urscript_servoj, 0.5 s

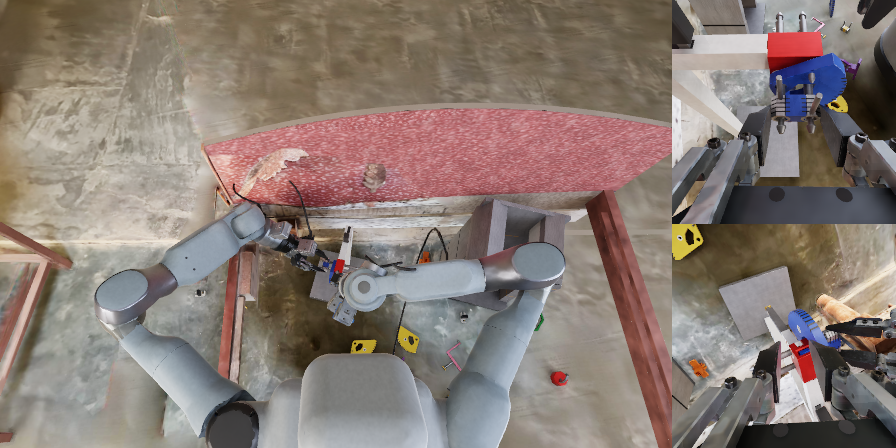R joints 35 59 -69 126 -9 -34 -71, 363 11 430, 33 17 -93, 41 86 30, 26. L joints 149 40 -95 -89 -52 0 58, 430 59 386, -19 -68 -70, -96 26 1, 40. Camera 53 30 1549, 40 -1 -91, -1 -100 0
servoj([0.6061, 1.0273, -1.2041, 2.2051, -0.1522, -0.5938, -1.2472]) # right
rq_move(189) # right
servoj([2.6066, 0.7039, -1.6654, -1.5527, -0.9077, -0.0049, 1.0126]) # left
rq_move(155) # left

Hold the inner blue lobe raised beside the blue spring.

servoj([0.7175, 1.2171, -1.3135, 2.1650, -0.1750, -0.5997, -1.2714]) # right
rq_move(188) # right
rq_move(255) # left
